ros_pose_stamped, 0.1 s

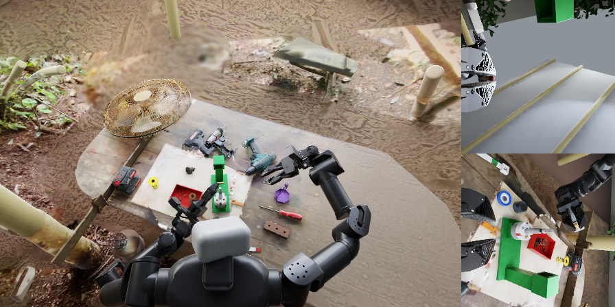R 487 -195 221, -15 80 -58, 98 18 0, 25. L 436 23 259, 62 -60 50, -43 28 86, 7. Camera -123 -17 1357, 55 -2 -83, 0 -100 2
right_pose: {position: {x: 0.4866, y: -0.1946, z: 0.2215}, orientation: {x: -0.569, y: -0.681, z: -0.294, w: 0.354}}
right_gripper: {position: 0.0245}
left_pose: {position: {x: 0.4361, y: 0.0232, z: 0.2587}, orientation: {x: 0.467, y: 0.172, z: 0.379, w: 0.780}}
left_gripper: {position: 0.0071}

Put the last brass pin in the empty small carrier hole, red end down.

right_pose: {position: {x: 0.4865, y: -0.1945, z: 0.2216}, orientation: {x: -0.569, y: -0.681, z: -0.295, w: 0.353}}
right_gripper: {position: 0.0251}
left_pose: {position: {x: 0.4382, y: 0.0406, z: 0.2545}, orientation: {x: 0.459, y: 0.188, z: 0.390, w: 0.776}}
left_gripper: {position: 0.0000}
